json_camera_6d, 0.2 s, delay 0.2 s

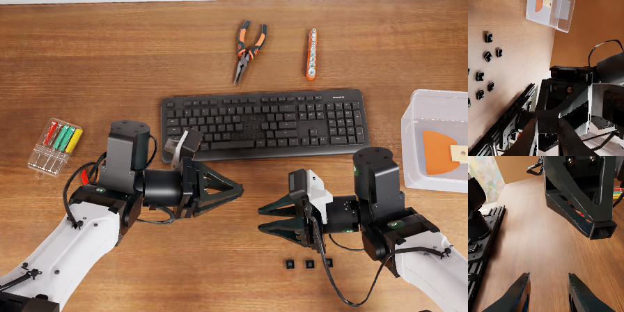R 52 102 753, -97 10 21, 4 -83 55, 27. L -3 57 757, 96 6 27, 27 -48 -83, 15. Camera 897, 1 -36 -93
{"right": {"position": [0.052, 0.102, 0.753], "rotation": [-0.230, -0.545, -0.806, 0.037, -0.833, 0.553], "gripper": 0.027}, "left": {"position": [-0.003, 0.057, 0.757], "rotation": [-0.076, -0.873, 0.481, 0.267, -0.483, -0.834], "gripper": 0.015}}

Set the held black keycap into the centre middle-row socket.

{"right": {"position": [0.067, 0.097, 0.778], "rotation": [-0.501, -0.475, -0.724, 0.181, -0.875, 0.449], "gripper": 0.027}, "left": {"position": [0.005, 0.019, 0.803], "rotation": [-0.069, -0.936, 0.345, 0.575, -0.320, -0.753], "gripper": 0.012}}
